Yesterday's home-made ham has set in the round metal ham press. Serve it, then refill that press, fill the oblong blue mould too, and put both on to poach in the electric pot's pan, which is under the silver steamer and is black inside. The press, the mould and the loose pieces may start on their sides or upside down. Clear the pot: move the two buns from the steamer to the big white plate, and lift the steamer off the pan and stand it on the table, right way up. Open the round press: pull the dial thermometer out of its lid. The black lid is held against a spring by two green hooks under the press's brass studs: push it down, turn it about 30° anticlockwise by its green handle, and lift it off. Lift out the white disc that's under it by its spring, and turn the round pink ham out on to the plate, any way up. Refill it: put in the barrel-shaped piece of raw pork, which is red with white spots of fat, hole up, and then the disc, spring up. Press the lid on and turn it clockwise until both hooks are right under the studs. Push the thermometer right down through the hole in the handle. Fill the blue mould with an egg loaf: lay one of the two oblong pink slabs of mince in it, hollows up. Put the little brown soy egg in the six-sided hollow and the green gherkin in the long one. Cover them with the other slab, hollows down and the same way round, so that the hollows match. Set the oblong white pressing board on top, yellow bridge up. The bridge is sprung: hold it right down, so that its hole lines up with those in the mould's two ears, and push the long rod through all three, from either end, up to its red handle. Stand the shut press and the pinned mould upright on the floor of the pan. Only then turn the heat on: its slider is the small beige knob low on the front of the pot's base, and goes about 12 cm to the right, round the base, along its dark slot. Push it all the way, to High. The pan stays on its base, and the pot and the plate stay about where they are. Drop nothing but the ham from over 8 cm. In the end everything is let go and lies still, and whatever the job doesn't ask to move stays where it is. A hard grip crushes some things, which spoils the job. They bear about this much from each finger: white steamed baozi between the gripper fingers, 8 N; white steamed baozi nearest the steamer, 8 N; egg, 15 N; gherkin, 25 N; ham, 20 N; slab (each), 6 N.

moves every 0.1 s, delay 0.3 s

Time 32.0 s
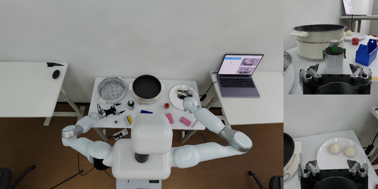C559 R585785420513573567598501479082e634720301 L451842416585527546547501412080e373760319

R419507488503493499500 L476455491
R418503490503492500500 L484469493
R417502490504492500500 L490479497
R419501490504493500500e451512563 L498490499
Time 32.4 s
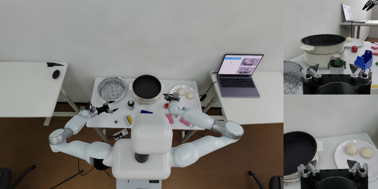C559 R553784417510568573599501485082e626721322 L437820411585527546547501412080e363748308

R417503488504492500500e443512561 L499496501
R417503489504493500500
R419504489504493499500
R418503489504493499500
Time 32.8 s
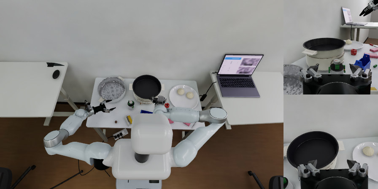C559 R528784415506563577600502491082e612722343 L435815411585527546547501412080e361743304

R420499490505493498500e406447538
R425508494508492498500
R431523494508491498500
R455551492505493498500
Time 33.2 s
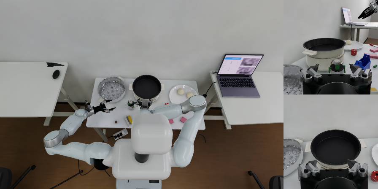C559 R498786411501560580600503496082e585718362 L435815411585527546547501412080e361743304

R473566493505494499500
R489577493504495498500
R494577493503496498500e497579494
R496577494503496498500e509588486 Le500505497
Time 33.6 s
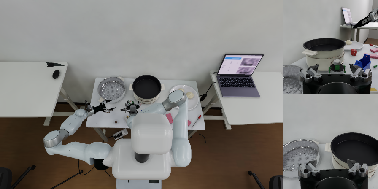C559 R476797411494550586600502506082e558719370 L435815411585527546547501412080e361743304

R505585493501499499500 Le500505497
R504578495501498499500
R499567498502497499500e507565472
R497542505e515553474
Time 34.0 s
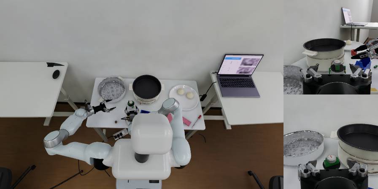C559 R472825410489543589599500513082e554745368 L435815411585526546547501412080e361744304

R506529508498502500500
R503510508
R502503504e503507496
Re503506496
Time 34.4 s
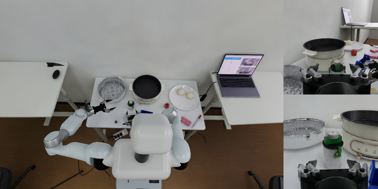C559 R471847411485541590599499517082e556765360 L435815411585526546547501412080e361744304

hold
hold
hold
hold
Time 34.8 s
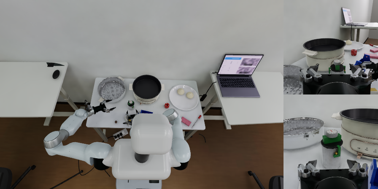C559 R472848413486541590599499516082e557767358 L435815411585527546547501412080e361744304

R498504507500501500500
R497508515
R495512526e502521486
R495516533e502527482
R503518529499503500500
R502515522
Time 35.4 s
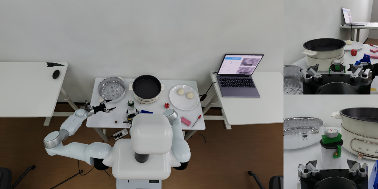C559 R470850418486541590599499516082e557769357 L435815411585527546547501412080e361744304

R497506511500501500460e498513490
R498502503500501500460e503513489
R501504498499501501460
R502504498499500500460
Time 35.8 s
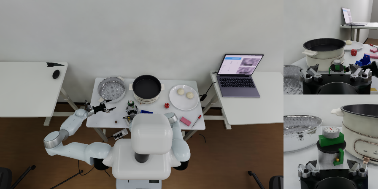C559 R469855429487541590599498515072e556776353 L435815411585527546547501412080e361744304

R502504498499500500460
R502504498499500500460
R502504498
R502504497
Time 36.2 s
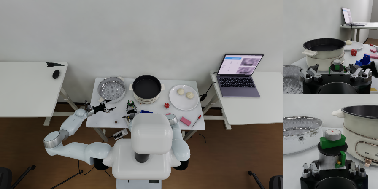C559 R469854429487540591599499514066e557778351 L435815411585527546547501412080e361744304

R502504497
R502504498
R502504498
R502504498
R502504498
R502504498
R502504498
R501502499 L503500500501503505474
R500500501 L507501501502506509474
L513497504506509516482
Re503506494 L518499504507512522500
Re504508493 L522494505508514523500
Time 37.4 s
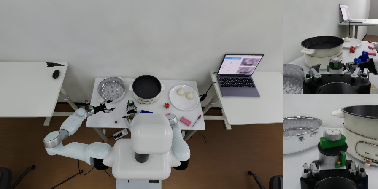C559 R469854429487541590599499515066e557778350 L436816410585532542543505410058e361743305

L521495506508514523500
L523495505508514523500
L523496503508514523500
L524496503508515523500
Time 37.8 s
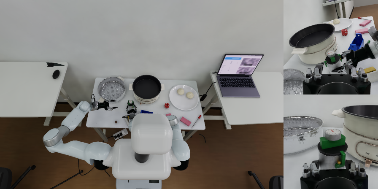C559 R469854430487541590599499515066e558780349 L442818411577554532523524406054e361741308

Re503507493 L523497503507515523500e510504525
Re503509492 L524496503507515523500e513505528
L524496503508514523500
L524496504508514523500
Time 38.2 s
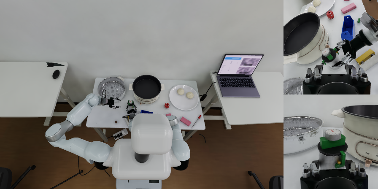C559 R469854430487541590599499515066e558780349 L449818413559577525492537407054e364740317

L524499502507515523500
L523499502507515523500
Re503507493 L522499502507515524500
Re503508492 L522499502507515524500
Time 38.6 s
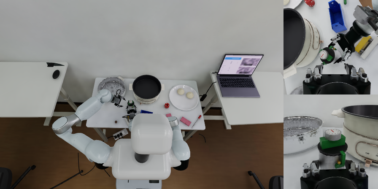C559 R469854430487541590599500514066e559782347 L459818414530592525456537418054e373740332

L522500502507515524500
L521501502507514525500
L521501502507514525500
L518502504506514523500
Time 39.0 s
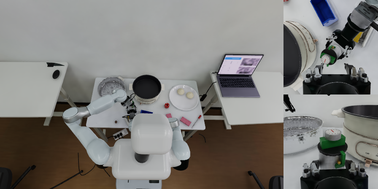C559 R469854430487541590599499514066e559783346 L467818416502595532429524434054e387737349

L514505506505512521500e549473530
Re502506493 L505510507503507513500e532475519
Re502507493 L496511510502503505500
L491508507
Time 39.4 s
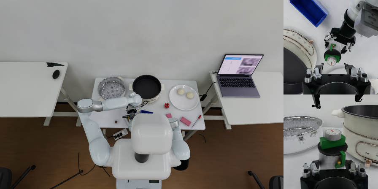C559 R469854430487541590599499514066e559784345 L476820416479588542413503451054e403732361

L496503502e502496501
Le502495501
L499499502
hold
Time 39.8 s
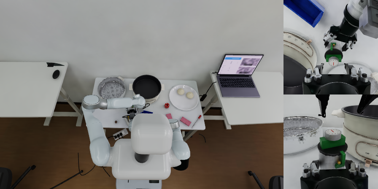C559 R469854430487541590599499514066e560785344 L475822418476586545412500453054e410728365

hold
hold
hold
L497506505
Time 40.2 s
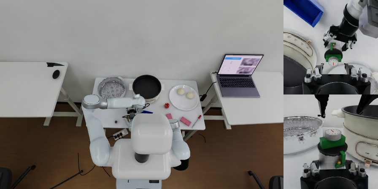C559 R469854430487541590599499514066e560785344 L475822418476586545412500453054e410727365

L494513510500501500500
L491523513
L489529515e506503502
L490524512e507500503
L492515509
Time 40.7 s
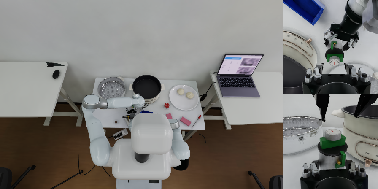C559 R469854430487541590599499514066e560785344 L474826422477586545411501454054e410728365

L497508505500501501460
L499505500500501501460
L500501500500500500460
L500501500500500500467
